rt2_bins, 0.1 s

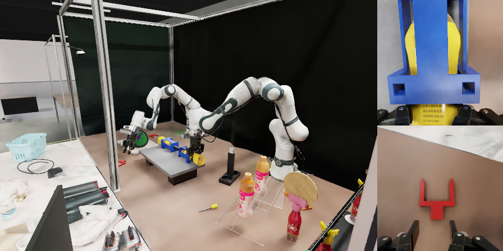R 778 -350 70, 46 19 -87, 36 -93 -1, 48. L 490 183 138, 0 2 -100, -100 -3 0, 56. Camera 1284 1222 755, -56 -78 -28, -82 58 0

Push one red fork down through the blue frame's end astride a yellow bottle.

0 130 129 124 128 128 128 115 128 128 128 128 128 128 207
